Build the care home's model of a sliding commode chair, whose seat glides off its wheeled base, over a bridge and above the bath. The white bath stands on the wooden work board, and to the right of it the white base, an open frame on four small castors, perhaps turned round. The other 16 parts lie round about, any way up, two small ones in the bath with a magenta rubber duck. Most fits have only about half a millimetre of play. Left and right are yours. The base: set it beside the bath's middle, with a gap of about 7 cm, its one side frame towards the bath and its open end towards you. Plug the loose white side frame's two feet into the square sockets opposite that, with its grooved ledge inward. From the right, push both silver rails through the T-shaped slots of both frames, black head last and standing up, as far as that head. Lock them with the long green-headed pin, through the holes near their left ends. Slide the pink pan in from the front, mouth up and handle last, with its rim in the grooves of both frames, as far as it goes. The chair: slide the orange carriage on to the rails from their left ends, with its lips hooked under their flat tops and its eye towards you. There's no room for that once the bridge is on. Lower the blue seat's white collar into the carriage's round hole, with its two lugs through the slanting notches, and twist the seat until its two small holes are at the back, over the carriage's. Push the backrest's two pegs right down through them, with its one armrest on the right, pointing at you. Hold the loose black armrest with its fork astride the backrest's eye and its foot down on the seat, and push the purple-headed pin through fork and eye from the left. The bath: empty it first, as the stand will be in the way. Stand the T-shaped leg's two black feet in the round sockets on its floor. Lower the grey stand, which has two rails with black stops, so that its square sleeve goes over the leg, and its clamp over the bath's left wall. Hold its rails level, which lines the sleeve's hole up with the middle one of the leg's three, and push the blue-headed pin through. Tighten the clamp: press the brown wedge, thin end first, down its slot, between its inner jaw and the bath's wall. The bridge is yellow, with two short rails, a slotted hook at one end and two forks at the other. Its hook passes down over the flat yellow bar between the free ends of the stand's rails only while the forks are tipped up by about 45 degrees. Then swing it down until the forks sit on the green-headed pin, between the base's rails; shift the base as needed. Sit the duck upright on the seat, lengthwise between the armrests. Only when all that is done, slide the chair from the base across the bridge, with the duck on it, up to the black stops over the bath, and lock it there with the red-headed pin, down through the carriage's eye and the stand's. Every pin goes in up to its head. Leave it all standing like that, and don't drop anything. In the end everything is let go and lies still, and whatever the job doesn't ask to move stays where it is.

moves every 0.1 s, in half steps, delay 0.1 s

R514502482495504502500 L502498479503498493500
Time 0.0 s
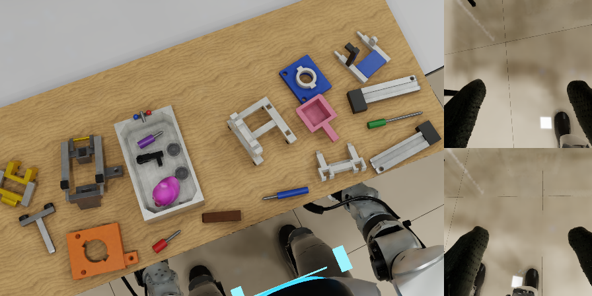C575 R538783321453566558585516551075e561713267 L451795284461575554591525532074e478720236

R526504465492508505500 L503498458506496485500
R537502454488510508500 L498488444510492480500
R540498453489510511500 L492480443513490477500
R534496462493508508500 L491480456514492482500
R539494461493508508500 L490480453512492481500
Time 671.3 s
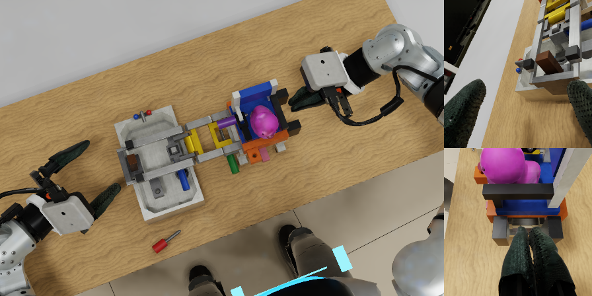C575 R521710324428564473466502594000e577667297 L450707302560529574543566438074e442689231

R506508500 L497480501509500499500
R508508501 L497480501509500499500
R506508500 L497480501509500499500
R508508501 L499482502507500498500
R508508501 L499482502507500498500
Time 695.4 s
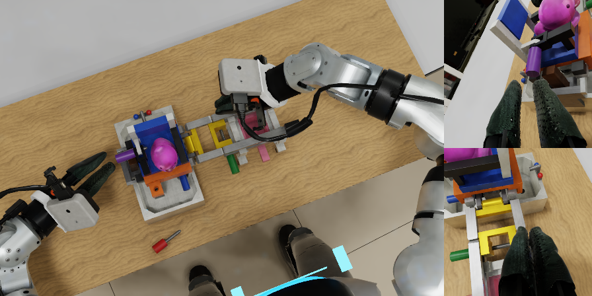C575 R492708322425565488486503599000e564667303 L452703303561526574543568441019e441687230

L490450498500498500507
L500466500
L504484501
hold
hold
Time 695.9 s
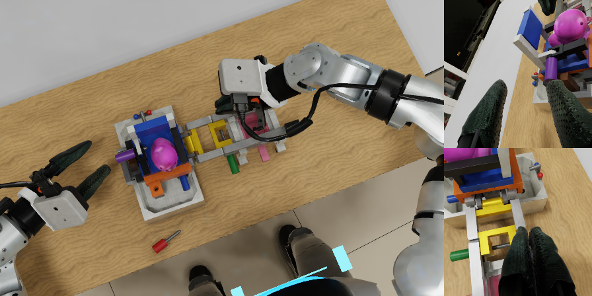C575 R492708322425565488486503599000e564667302 L451697303561526575544568441035e440684229

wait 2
L500500500e501500498
L501504496494498498500e500500496
L507510494489498496500e501502492
L511518489483498493500e501504487
L516522487479500494500e501506486
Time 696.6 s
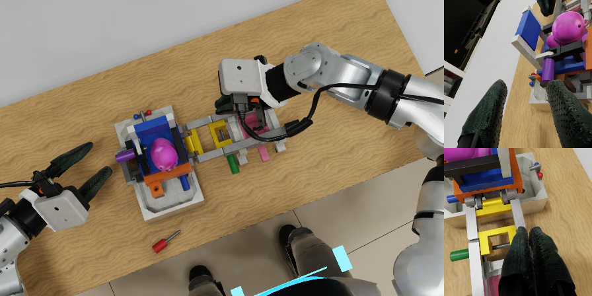C575 R492708322425565488486503599000e564667302 L451697302561528575546564439035e441684227

L518526481472500494500e503506482
L519528478469498492500e502506477
L522530470466498493500e504506474
L525530464465498497500e505504472
L524528460462498498500e505502472
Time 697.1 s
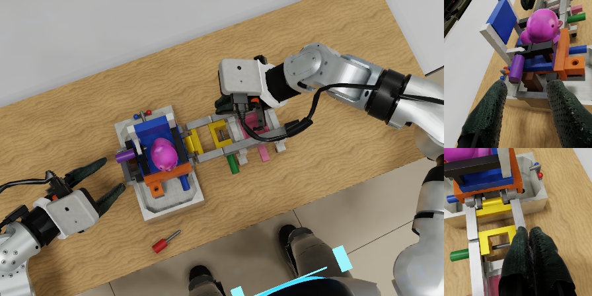C575 R492708322425565488486503599000e564667302 L456704297562539568550546427035e441685223

L524528456461496502500e505500470
L521526452460494504500e505498470
L518526447460494508500e505496470
L515522446462492509500e505494472
L514522443461492511500e506492472
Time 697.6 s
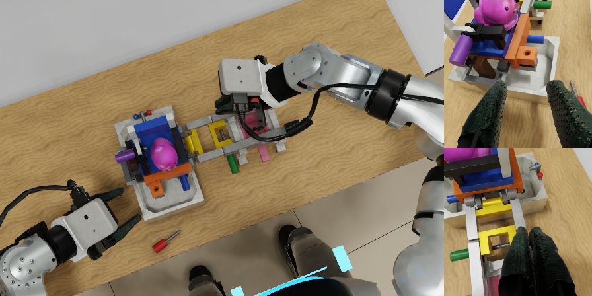C575 R492708322425565488486503599000e564667302 L461710286560558554553522418035e442685216

L511520444463490511500e505492476
L508518447467490513500e504492478
L504516450472490513500e505492481
L501514458476492512500e505492483
L499512463480492512500e503492486
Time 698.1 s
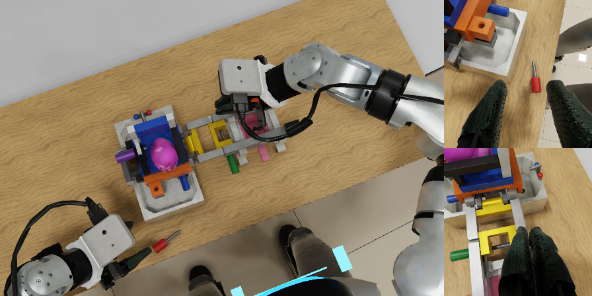C575 R492708322425565488486503599000e564667302 L464714274553574541557504418035e444683211

L498510471483492511500e504494491
L496508481489494506500e502498494
L495506492494496504500e501500498
L493508495
L495508496
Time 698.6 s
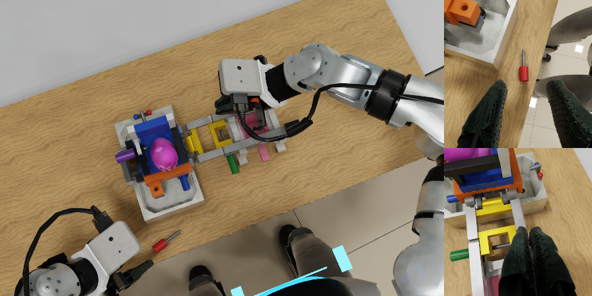C575 R492708322425565488486503599000e564667302 L464715270548579537560501420035e444682209

L495508496
L495508496
L495508496
L495506496
L495506496
L495508496
L495508496
L495508496
L496508499
L496508499
L497508497
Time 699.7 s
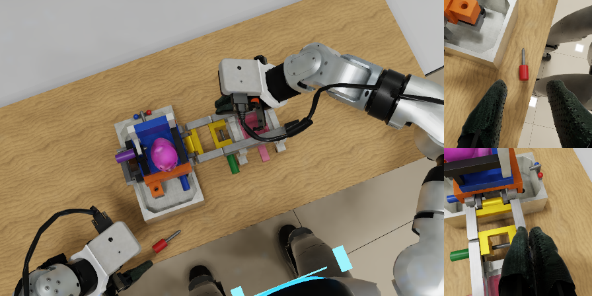C575 R492708322425565488486503599000e564667302 L464715270548580537560501420035e444682209

L497524497
L497538497
L495544496
L495536496
L497530497
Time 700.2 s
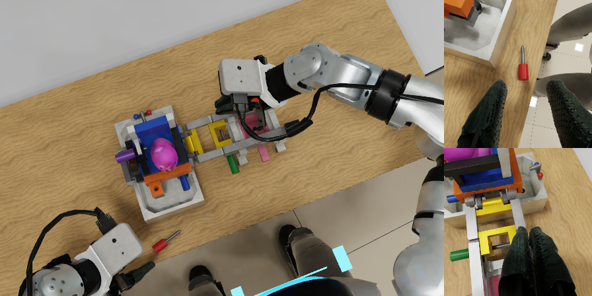C575 R492708322425565488486503599000e564667302 L465719270548580536559501420035e444684209

L501528498
L501528498
L500526500
L500526500
L500526500
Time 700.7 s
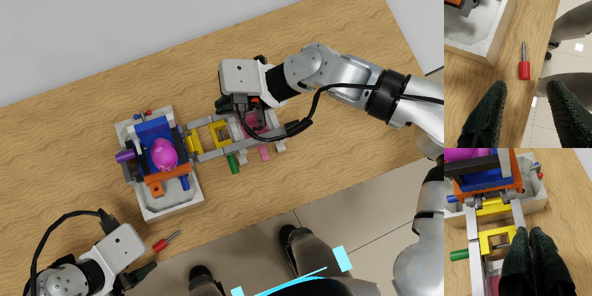C575 R492708322425565488486503599000e564667302 L465723270548580536560500420035e445685209

L501522498
L499514497
L499510497
L499508497
L499508497
